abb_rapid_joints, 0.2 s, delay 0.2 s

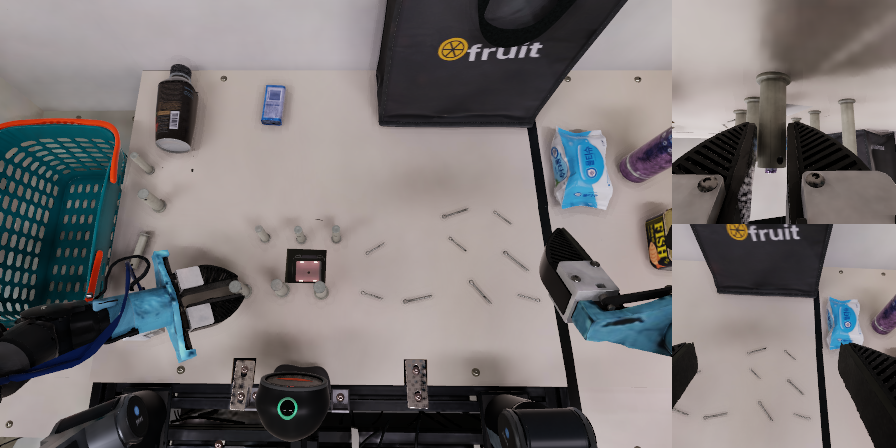R joints 1 40 -68 0 71 0, 199 -282 332, 77 2 -64, 4 -100 2, 96. L joints 20 81 -13 -73 57 -31, 190 150 50, 30 -75 -59, 93 37 0, 19. Camera 107 -24 691, 29 1 -96, 1 -100 -1
T_ROB_R: MoveAbsJ [0.6,40.0,-67.5,-0.4,71.4,-0.5], vmax, fine, tool0;
T_ROB_R: g_MoveTo 95.6;
T_ROB_L: MoveAbsJ [19.7,81.1,-12.6,-72.9,57.3,-30.8], vmax, fine, tool0;
T_ROB_L: g_MoveTo 18.9;

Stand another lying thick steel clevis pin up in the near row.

T_ROB_L: MoveAbsJ [19.3,80.9,-12.4,-72.8,56.6,-31.2], vmax, fine, tool0;
T_ROB_L: g_MoveTo 39.3;
